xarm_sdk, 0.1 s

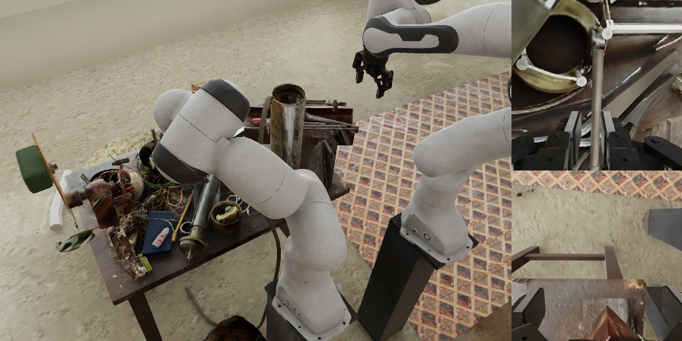R 338 -228 310, 1 -2 -100, -100 -2 -1, 85. L 428 184 57, -19 -35 -92, 2 -94 35, 16. Camera -470 640 1150, 59 -34 -73, -50 -86 -1
right.set_servo_cartesian([337.9, -227.7, 309.8, -179.6, -1.4, -88.6])
right.set_gripper_position(849)
left.set_servo_cartesian([428.3, 183.7, 56.9, 159.1, 10.7, -2.8])
left.set_gripper_position(161)

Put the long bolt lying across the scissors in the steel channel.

left.set_servo_cartesian([424.6, 184.5, 57.8, 159.7, 10.6, -2.7])
